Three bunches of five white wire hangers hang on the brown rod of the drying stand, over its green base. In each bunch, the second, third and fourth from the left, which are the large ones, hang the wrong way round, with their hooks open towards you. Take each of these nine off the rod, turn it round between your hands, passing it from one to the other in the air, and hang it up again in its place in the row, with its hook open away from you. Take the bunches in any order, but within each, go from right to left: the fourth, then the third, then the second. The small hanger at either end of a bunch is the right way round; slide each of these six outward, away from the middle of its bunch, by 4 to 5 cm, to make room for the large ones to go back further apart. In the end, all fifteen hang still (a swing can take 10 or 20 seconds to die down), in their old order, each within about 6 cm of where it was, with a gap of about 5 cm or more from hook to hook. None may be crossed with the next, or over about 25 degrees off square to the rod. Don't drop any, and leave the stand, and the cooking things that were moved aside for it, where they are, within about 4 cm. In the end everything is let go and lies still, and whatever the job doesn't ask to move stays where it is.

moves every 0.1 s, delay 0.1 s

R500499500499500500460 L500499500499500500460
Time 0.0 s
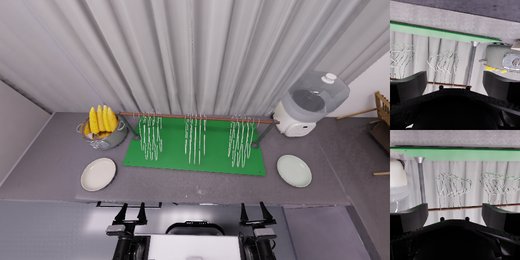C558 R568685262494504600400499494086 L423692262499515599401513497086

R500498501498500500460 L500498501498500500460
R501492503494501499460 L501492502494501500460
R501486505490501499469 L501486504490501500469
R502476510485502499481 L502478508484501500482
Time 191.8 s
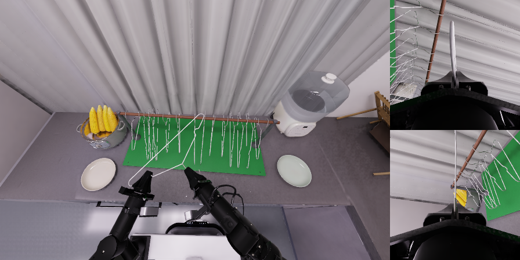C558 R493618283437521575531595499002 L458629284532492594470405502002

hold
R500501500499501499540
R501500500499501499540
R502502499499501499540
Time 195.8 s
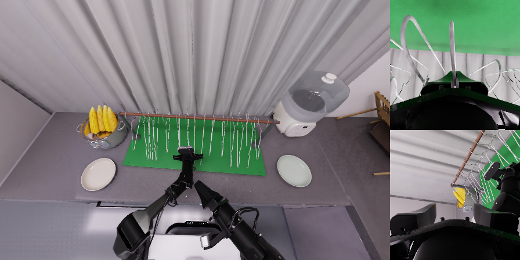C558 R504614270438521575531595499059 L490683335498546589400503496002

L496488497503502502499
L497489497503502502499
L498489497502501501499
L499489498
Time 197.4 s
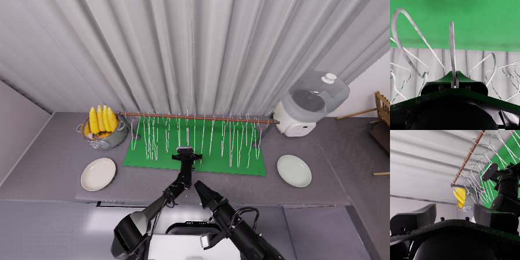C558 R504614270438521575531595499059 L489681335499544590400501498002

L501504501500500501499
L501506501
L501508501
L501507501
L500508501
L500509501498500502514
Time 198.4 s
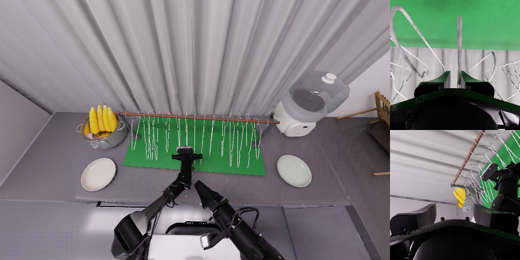C558 R504614270438521575531595499059 L489681335499544590400500498013

L500505500
L500501499
L499497498
L500491495
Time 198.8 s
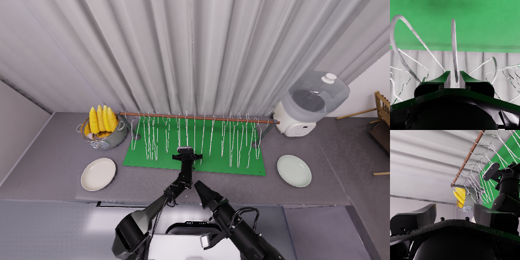C558 R504614270438521575531595499059 L489682335498545589400500498013

L500485492
L499474487501501500500
L501465483
L495458483503502500508
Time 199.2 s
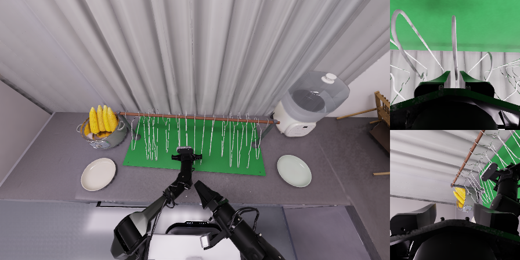C558 R504614270438521575531595499059 L489679333497546589400499498013

L488456484504501501508
L480460487504501502500
L474465490503501502500
L468483497498501501500
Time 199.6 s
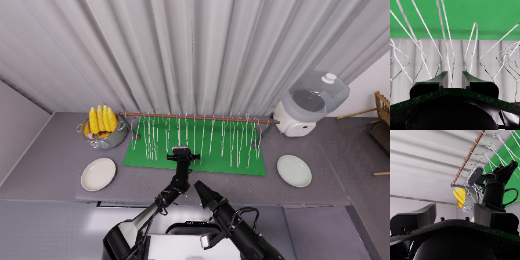C558 R504614270438521575531595499059 L484664328497542591400498498020

L463501504494501501500
L456510508491500501500
L454511509492500501500
L450508508493499500500
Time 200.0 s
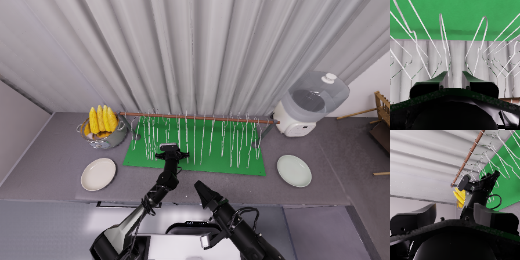C558 R504614270438521575531595499059 L467664330492550587400496494020

L449505508494499499500
L453506508494499498500
L458508508495500497500
L472511507496500495500
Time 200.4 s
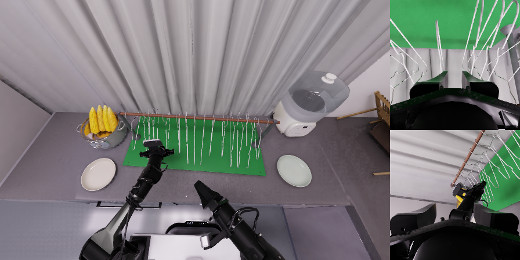C558 R504614270438521575531595499059 L447665331486557581401494487020

L484513507497501494500
L495511506498501494500
L503508506500502495500
L507505506501503495500
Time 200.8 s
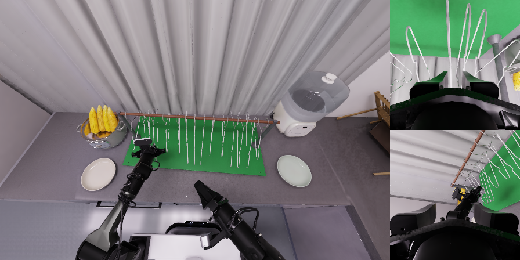C558 R504614270438521575531595499059 L440668331485562577401496484020

L508503506502503496500
L510503506502504497500
L510503506503503497500
L509502506503503497500
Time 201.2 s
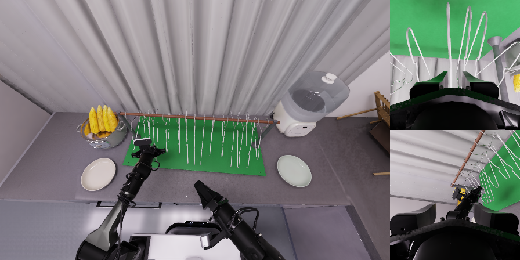C558 R504614270438521575531595499059 L440669331486563577401497484020

L509502506503503497500
L508500506503503497500
L507500505502502498500
L504501503
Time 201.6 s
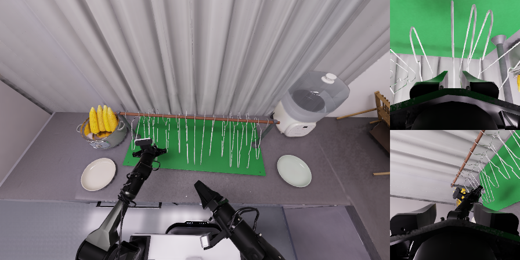C558 R504614270438521575531595499059 L441669332489561579401499487020

L502502502
hold
hold
hold
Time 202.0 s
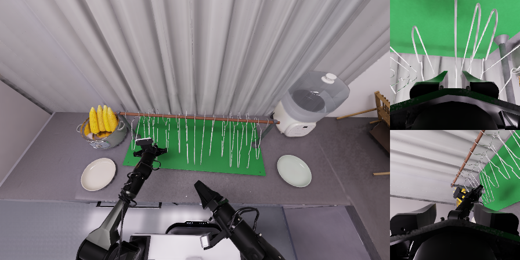C558 R504614270438521575531595499059 L442670333489561578401499487020

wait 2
L500501501
L500503502
L500508504
L500512506
L498517508
L497520510
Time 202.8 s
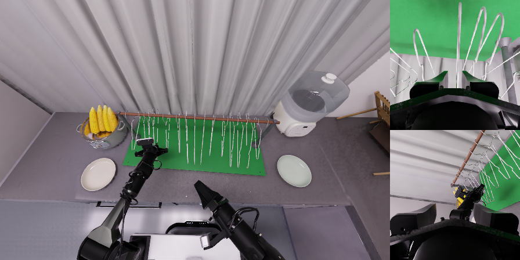C558 R504614270438521575531595499059 L443672334490561578401501487020

L496519510
L497517509
L497511507
L497507504
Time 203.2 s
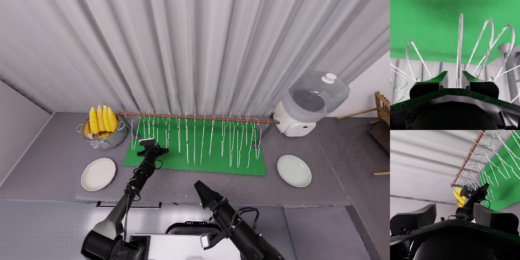C558 R504614270438521575531595499059 L442679337490562578401501487020

L497502502
L497500500
L497498500
L497498499
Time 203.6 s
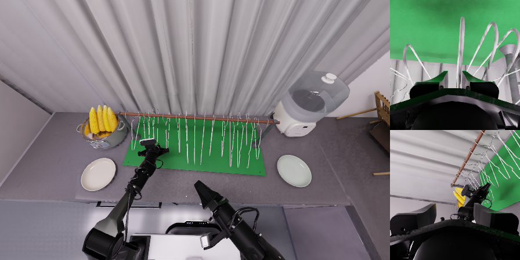C558 R504614270438521575531595499059 L442681338490561578401501487020

L497498499
L497498499
L497498499
L498499499
L498499499
L499499499
